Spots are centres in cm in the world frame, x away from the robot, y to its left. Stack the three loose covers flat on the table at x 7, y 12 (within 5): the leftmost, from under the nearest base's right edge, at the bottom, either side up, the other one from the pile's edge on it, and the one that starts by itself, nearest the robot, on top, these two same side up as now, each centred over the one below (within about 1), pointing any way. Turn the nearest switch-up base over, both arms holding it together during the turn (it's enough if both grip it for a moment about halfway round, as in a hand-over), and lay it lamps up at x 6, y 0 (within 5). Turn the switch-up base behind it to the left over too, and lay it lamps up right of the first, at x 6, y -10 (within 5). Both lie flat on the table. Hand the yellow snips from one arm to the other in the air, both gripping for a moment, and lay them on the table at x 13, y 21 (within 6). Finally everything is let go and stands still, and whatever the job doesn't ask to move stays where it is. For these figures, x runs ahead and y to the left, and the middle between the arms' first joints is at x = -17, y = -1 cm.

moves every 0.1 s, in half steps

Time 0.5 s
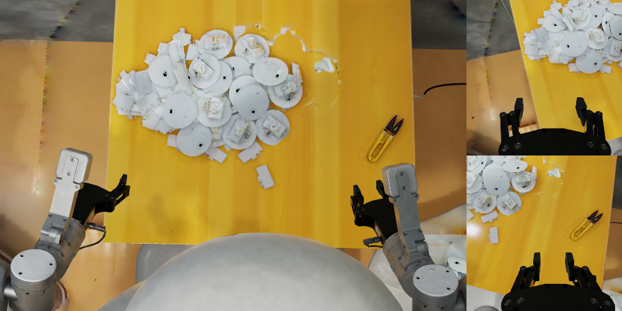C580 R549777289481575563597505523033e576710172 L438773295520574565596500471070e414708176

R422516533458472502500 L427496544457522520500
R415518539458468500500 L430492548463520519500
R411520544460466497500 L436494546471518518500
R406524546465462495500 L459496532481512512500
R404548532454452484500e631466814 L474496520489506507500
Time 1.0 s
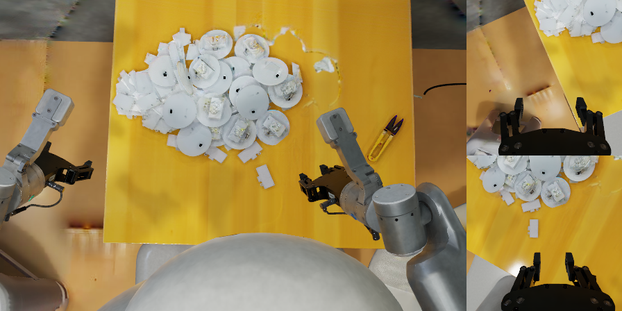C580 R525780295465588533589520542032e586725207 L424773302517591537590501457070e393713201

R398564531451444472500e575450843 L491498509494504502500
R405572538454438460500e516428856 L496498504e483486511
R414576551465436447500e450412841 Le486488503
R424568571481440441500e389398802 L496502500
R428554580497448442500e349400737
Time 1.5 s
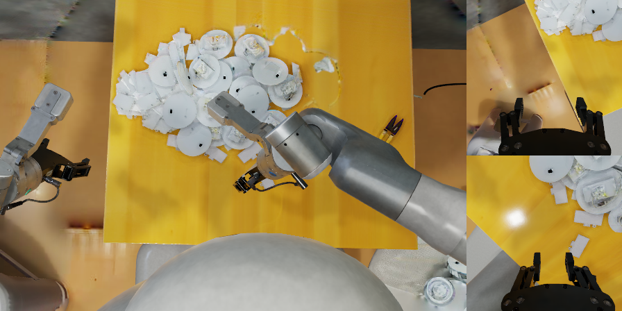C580 R499795297479598495569518570032e582717261 L423773303517592536590501456070e390711204

R430540580510456451500e331412661
R444526553512472471500
R464526523507486483500
R483528507503494492500 Le486486503
R494528502e473476518 Le484482503
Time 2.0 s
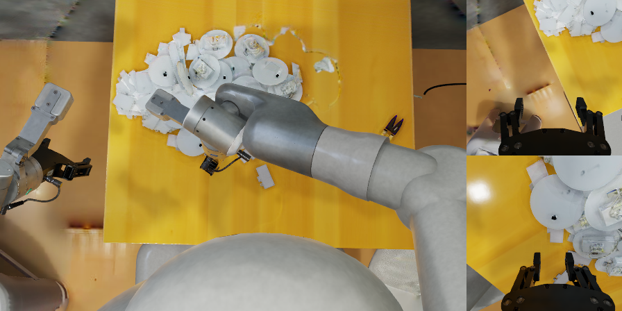C580 R488803305499600498558502582032e556707279 L423773303517592536590500456070e389710205

R502524502e484472521 L494502499
R507514511
R501508506
R498504502
Re493486511 Le486484503
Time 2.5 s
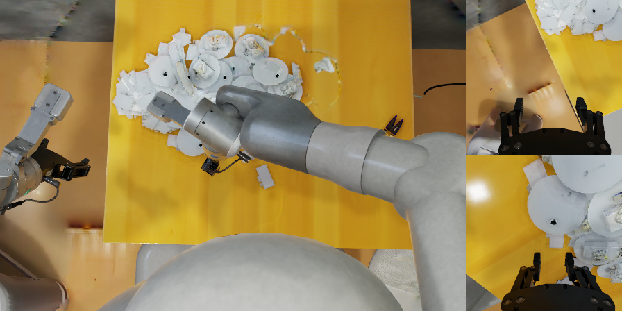C580 R489806306500600498557501582032e553704282 L423773303517592536590501456070e388709205

Re495486510 Le488486503
R503498508
hold
hold
hold
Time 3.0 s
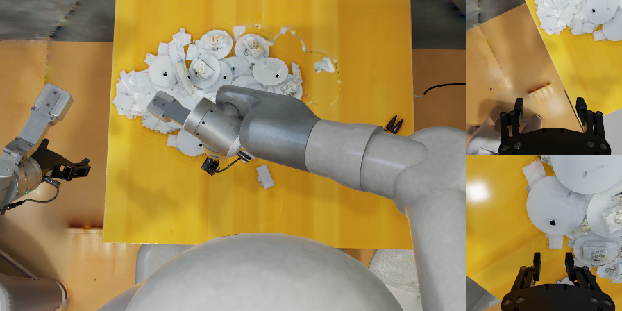C580 R489806306500600499557501582032e553702283 L423773303517592536590501456070e387708205

hold
hold
hold
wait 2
R502512500
R504524502500504500500
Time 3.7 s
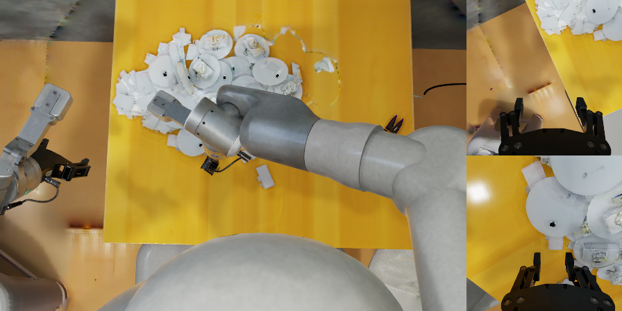C580 R489808307500600499558501582032e552702283 L423773303517592536590501456070e386707206

R504530500
R502532496
R502526496e482498500
R502518496e486496501
R502510502
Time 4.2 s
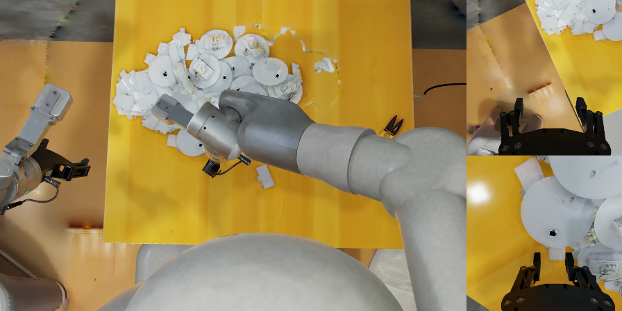C580 R489814306500600499559501581032e549703282 L423773303517592536590501456070e386707206

R500506502
hold
hold
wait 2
R500504498500498500494
R500508498500498500494
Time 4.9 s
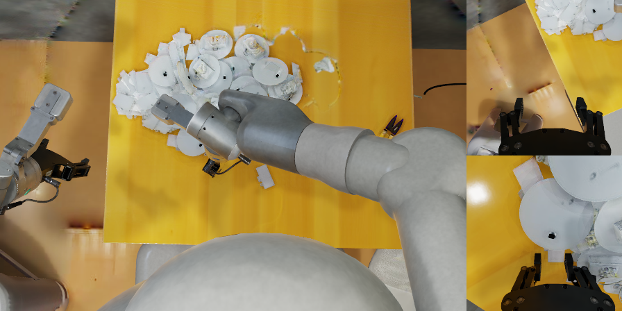C580 R489814307500600499558501581029e548703282 L423773303517592536590501456070e386707206

R500506500500500500488
R500502500500500500488
R502500500500500500488
R502500500500500500489
R502500500500500500494
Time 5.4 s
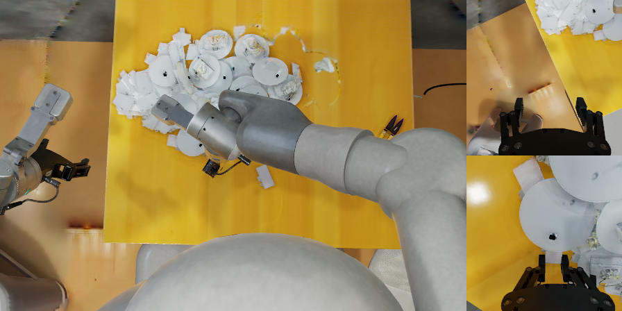C580 R489815307500600499558501581020e548703282 L423773303517592536590501456070e386707206

R502500500500500500494
R500500500500500500494
R500500500500500500504
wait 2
R500500498
R501500494
R501498486
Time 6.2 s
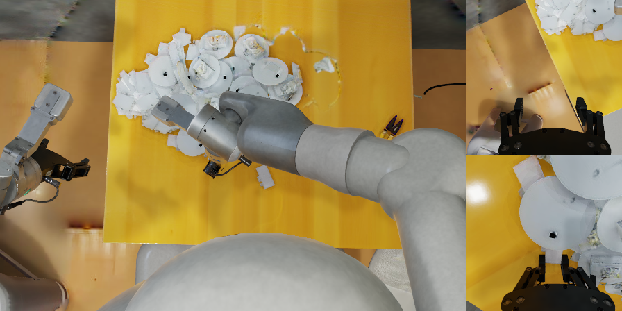C580 R490815306500600499558501581020e549703282 L423773303517592536590501456070e386707206

R500496480
R495488468
R495480460
R483476441
R474474428
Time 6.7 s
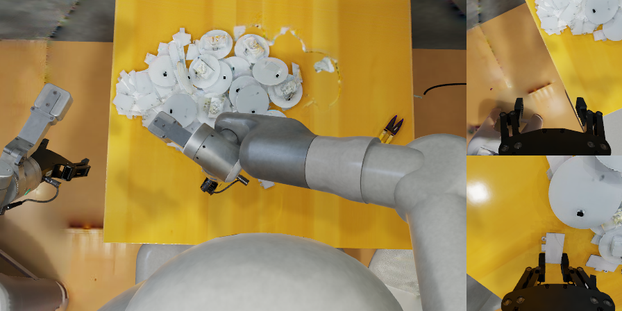C580 R488810296501600500559500581020e553706280 L423773303517592536590501456070e386707206

R463492415
R459508415
R466520431
R476526450
R492522479
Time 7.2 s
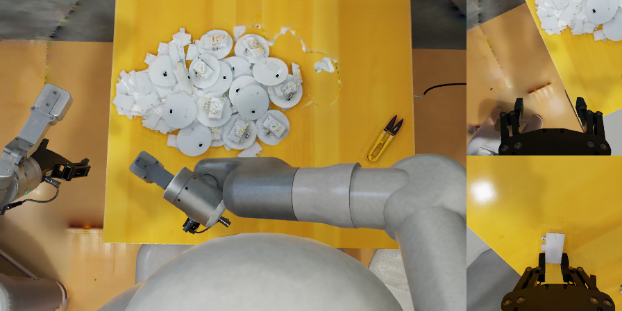C580 R480813281500600499558501581020e551711276 L423773303517592536590501456070e386707206

R499514492
R500506500
hold
hold
hold
hold
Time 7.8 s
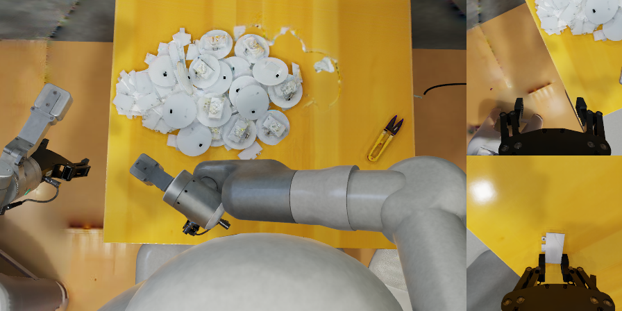C580 R480814280500600499558501581020e550712275 L423773303517592536590501456070e386707206

R500500500500500498515
R500500500500500498515
R500496498500500500511
R502494500
R504484506500502500521
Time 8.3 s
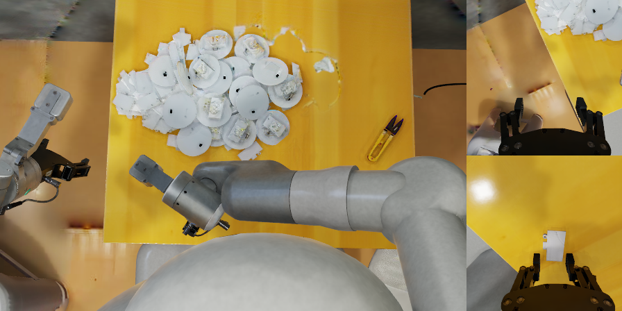C580 R480814280500600499559501581037e551711275 L423773303517592536590501456070e386707206

R509472511500504500521
R527466532500510500514
R542464551502516500500
R564474573502524498500
R573484584502528500500
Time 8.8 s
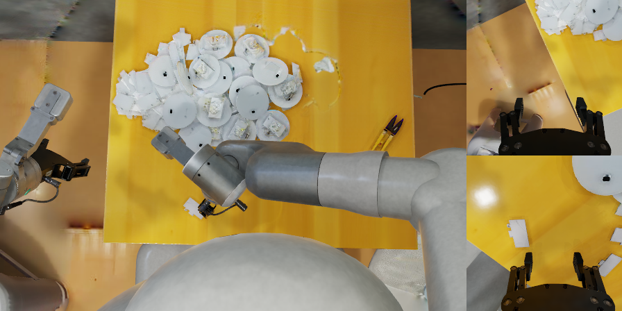C580 R490807290500600498569501572054e560708278 L423773303517592536590501456070e386707206

R578494588502530500500
R573498582500528500500
R558500565500522500500
R542498551502516498500
R520498524502508500500
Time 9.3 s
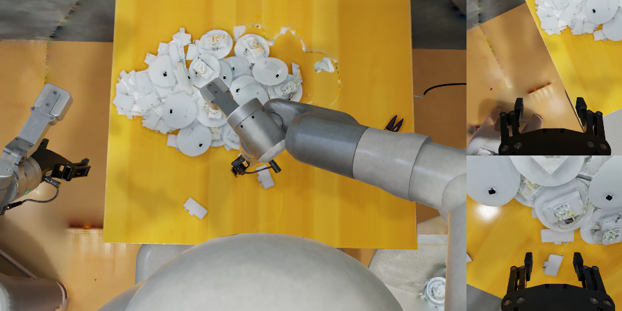C580 R504807306500600499582501558054e569705279 L423773303517592536590501456070e386707206

R507498509
R500498504
R498498502
R498498502
R498498502
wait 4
R500508502
R500518504500496500500
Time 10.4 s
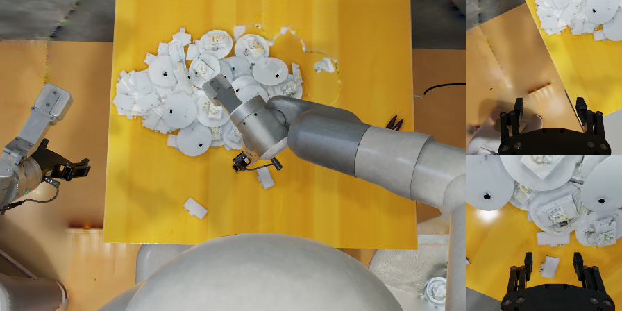C580 R505808307499600500582501558054e569705279 L423773303517592536590501456070e386707206

R502528500
R503532494
R501528494
R502522496
R498514498
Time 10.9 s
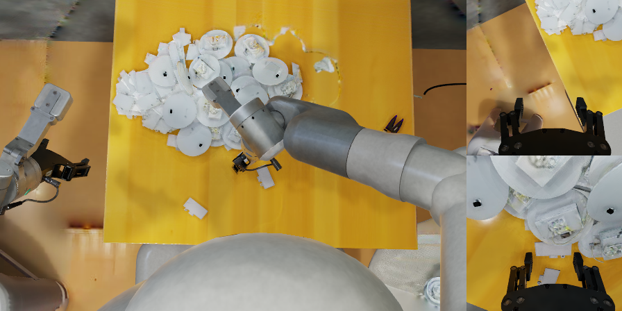C580 R504813308500600500581501559054e566706279 L423773303517592536590501456070e386707206

R496510498e485494507
R494506499e487492507
R496502504
R498502502498500500494
R500502500498500500494
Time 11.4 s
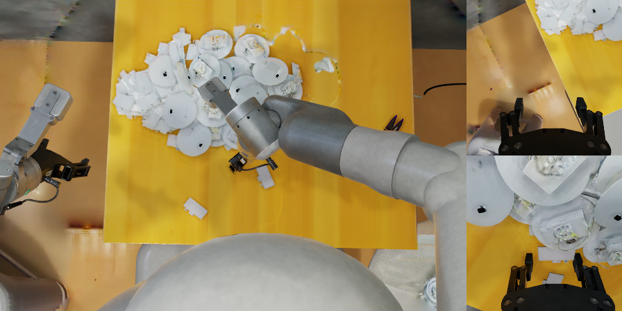C580 R503814308499600499581501559051e564706280 L423773303517592536590501456070e386707206

R504502500500500498488
R504502498500500498488
R502502498500500500488
R502502498500500500488
R502502498500500500494
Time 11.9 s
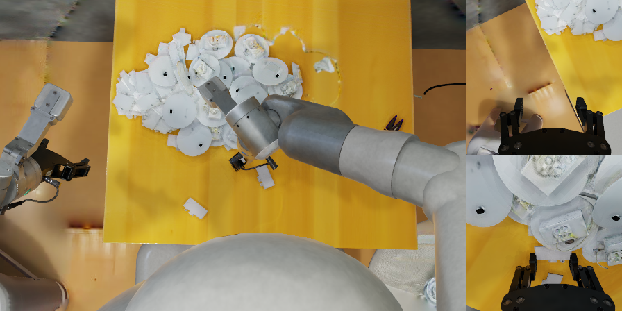C580 R503814308500600499581501559042e564705280 L423773303517592536590501456070e386707206

R502502498500500500494
R502500498500500500494
R502500498500500500504
hold
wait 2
R502500498
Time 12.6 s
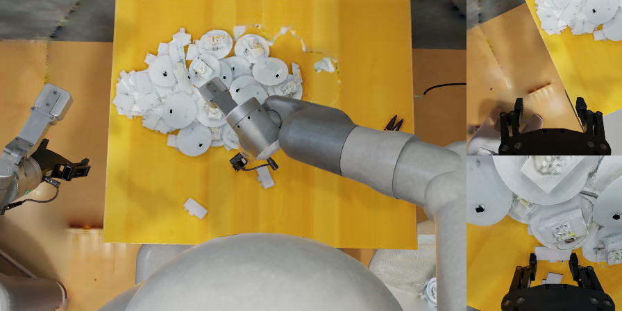C580 R503814308500600499581501559042e564705280 L423773303517592536590501456070e386707206

R504498496
R501486486
R496476476
R471470462498498500500
R454466452
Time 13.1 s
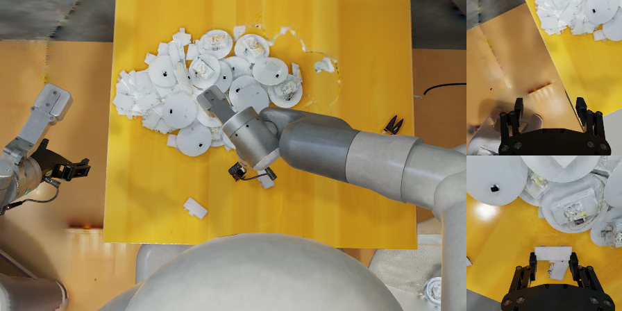C580 R502810302501600499581500559042e565706279 L423773303517592536590501456070e386707206

R424474436500496502500
R412484427500494502500
R409500423498494504500
R416512431
R439522447500496500500
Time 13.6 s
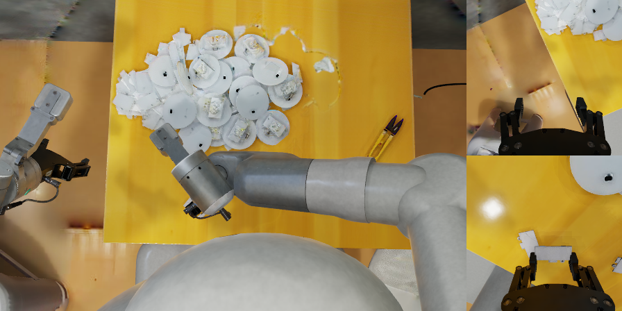C580 R482809285500600499579501561042e555711276 L423773303517592536590501456070e386707206

R457526461e457528471
R478522482e476522478
R491514489
R496506498
hold
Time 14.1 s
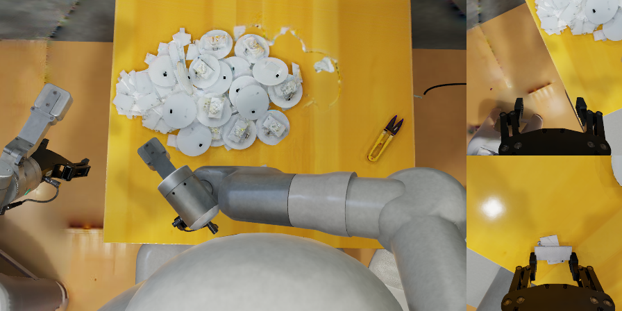C580 R478813281501600499579500562042e550714273 L423773303517592536590501456070e386707206

hold
hold
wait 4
R500498500500500500515
R500498500500500500515
R500496500500500500511
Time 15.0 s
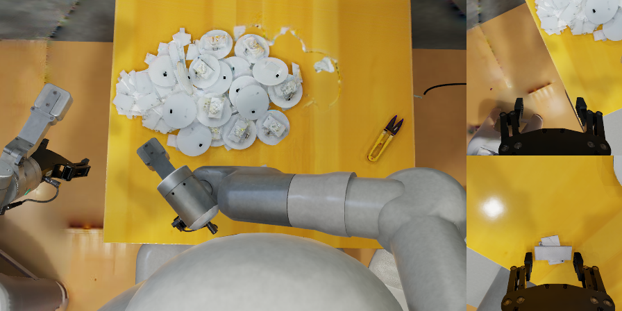C580 R478813281500600499578500562055e550714273 L423773303517592536590501456070e386707206

R500494500
R506482503500502500488
R513472509500504500494
R534470523500508500488
R553470534500514500490
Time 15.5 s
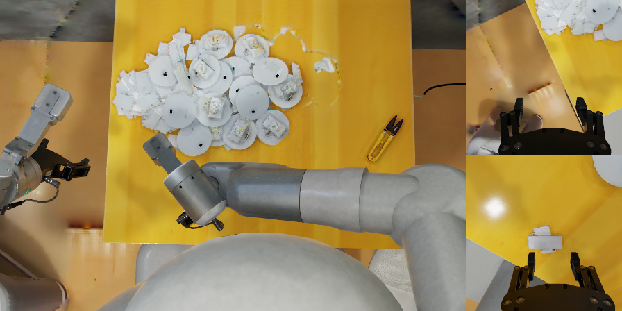C580 R482808283500600498581501559044e556713274 L423773303517592536590501456070e386707206

R581482551502522500492
R595492558502524500500
R601500558500524500500
R593502552500524500500
R572502542502520500500
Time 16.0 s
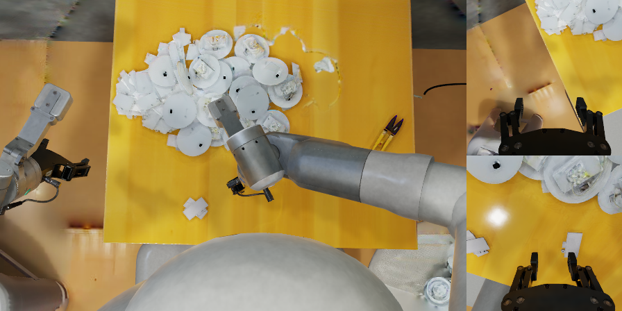C580 R505807296500600498591501542039e573709275 L423773303517592536590501456070e386707206

R549502530502514500500
R523500516500506500500
R509498507
R500498504
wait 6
R500510500
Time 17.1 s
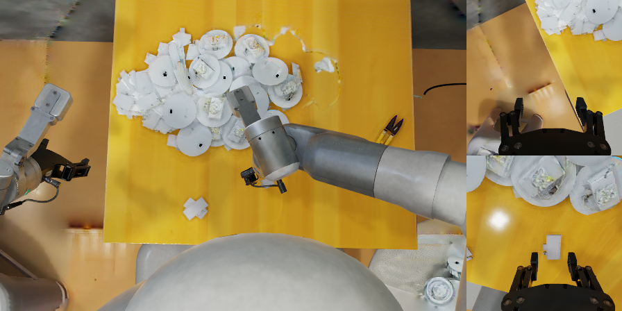C580 R509807299500600499593501538039e577708274 L423773303517592536590501456070e386707206

R500520500
R502528498
R502532496
R502526496
R501520494
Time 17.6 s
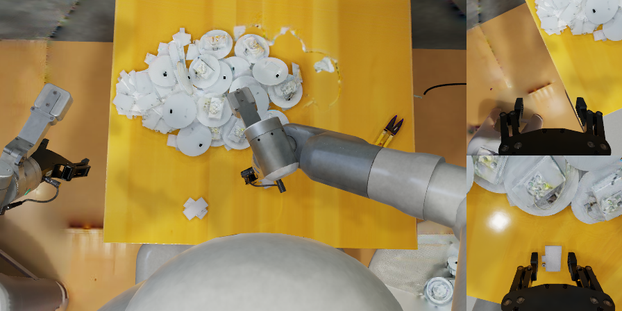C580 R509813300500600499593501538039e574710274 L423773303517592536590501456070e386707206

R499514494
R499510494
R500506496500500500494
R502506496500500500494
R502506498500500500488
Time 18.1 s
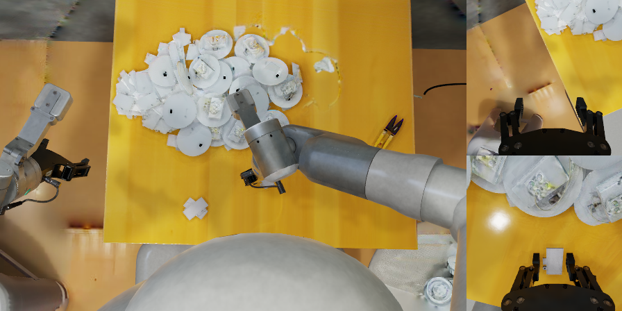C580 R509814299500600499593501538033e574710273 L423773303517592536590501456070e386707206

R502504498500500500488
R502504498500500500488
R500502496500500500488
R502502496500500498488
R502502498500500498489
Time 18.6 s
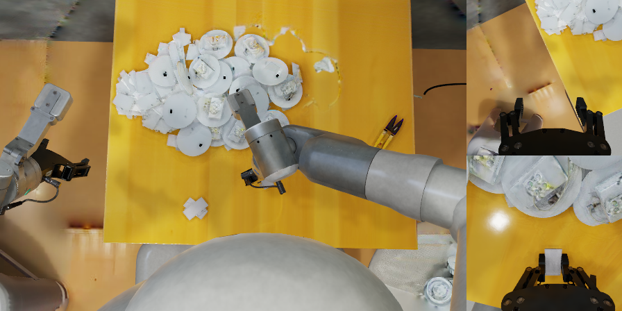C580 R509814299500600499593501538020e574710273 L423773303517592536590501456070e386707206

R500502498500500500494
R500502498500500500494
R500502498500500500494
R500502498500500500504
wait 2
R500496498
R498490496
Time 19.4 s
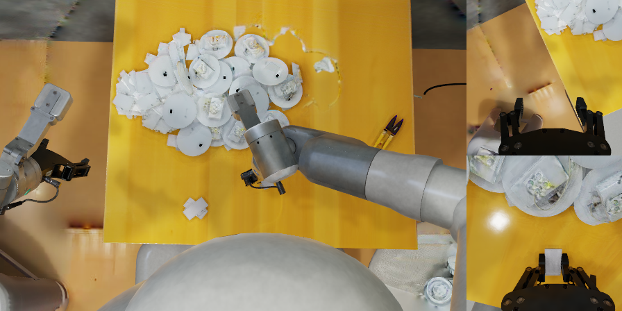C580 R509814299500600499593501538020e573710273 L423773303517592536590501456070e386707206

R485474489500494500500
R473460486500490500500
R446458478500484502500
R423464472502480502500
R401480464500478502500
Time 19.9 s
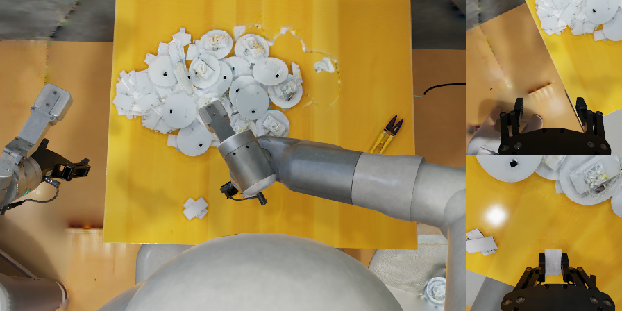C580 R497807293500600499587501549020e568710275 L423773303517592536590501456070e386707206

R392494461500476500500
R402510462500480500500
R415520465500482500500
R446524476500488500500
R465522485500492500500
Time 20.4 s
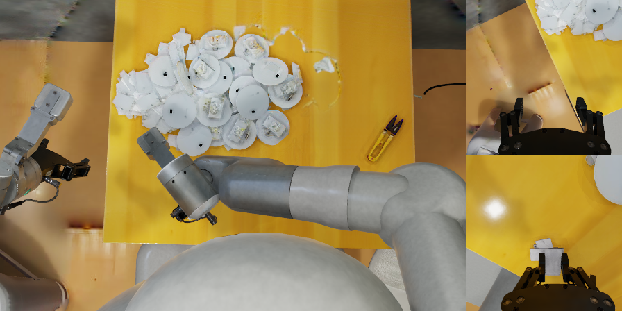C580 R477810285500600499579501561020e550713274 L423773303517592536590501456070e386707206

R488516495
R496508498
hold
Re501506494
Re501506494
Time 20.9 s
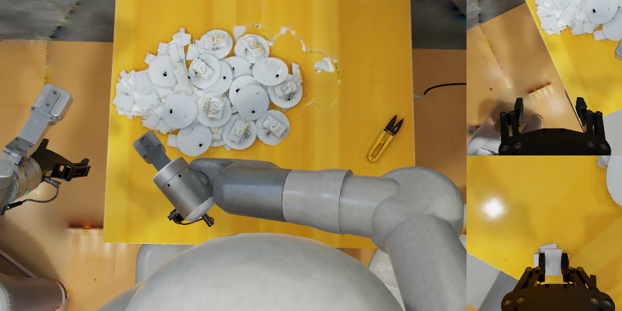C580 R476812284500600499578501562020e547714273 L423773303517592536590501456070e386707206

hold
hold
hold
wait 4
R500498500500500500515
R500498500500500500515
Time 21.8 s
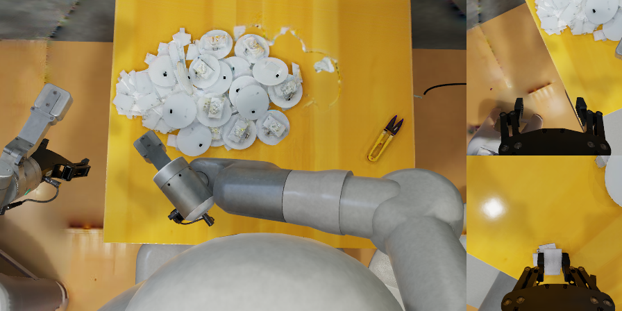C580 R476812284501600499579500562027e548714272 L423773303517592536590501456070e386707206

R498496500500500500511
R498494498
R502480500500500504500 L506502501e489488507
R508468501499502508500 L510506501e487488513
R531456511500506520500 L529520506498502500500
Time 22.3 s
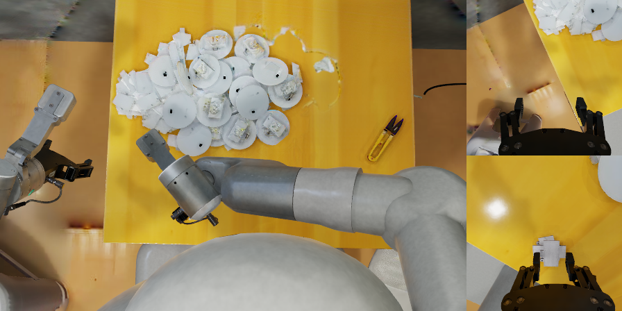C580 R478807284495600498579505561033e555713272 L425775303517592535590501456070e386707208

R550450516501510530500 L551534512494504497500
R578450524500514542500 L578546518494504495500
R590450525500516552500e688474446 L588552523494504495500
R605454529500518552500e680464421 L602556522491506491500e538548565
R602458518496520552500 L601556526491506493500e538542571
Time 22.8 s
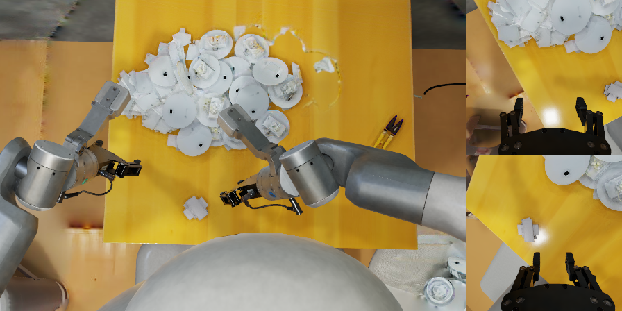C580 R496794290453588501576540552033e594707264 L445789305522594526588493452070e394718219

R588460521496520552500 L597558528492508495500
R576464524498518552500 L602558526491508493500
R554468524498518552500 L590550523493506493500
R544476524496518550500 L582542521493504493500
R532476523498518552500 L555530515496502496500
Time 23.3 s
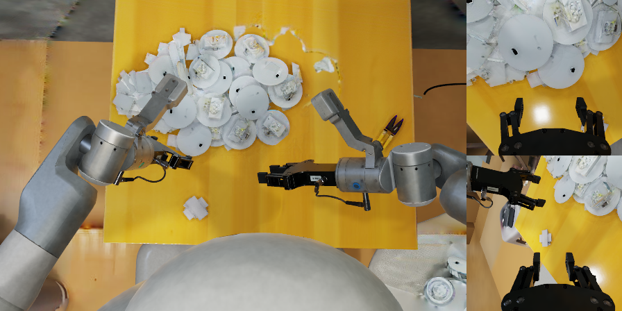C580 R509783297416553510552575541033e612699249 L467803310528594518585485449070e406727232

R530476526498518552500e497526466 L539516513498502496500e513502533
R528478522496518552500e486538471 L519506506e494492525
R524478524497518554500 L501500508
R522480520496516552500 L497498506
R520480522498518548500 L498498504
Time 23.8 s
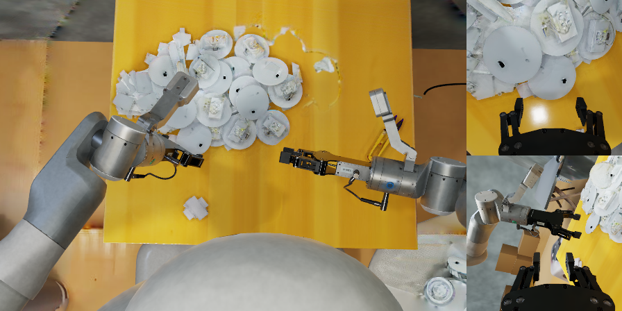C580 R516774304403507523515593534033e607708244 L470804311529594517584483449070e407727237

R513486517499514538500
R509490511498510528500 Le485488515
R505494508499506516500 Le481486518
R500500502499502506500 L492500505
hold
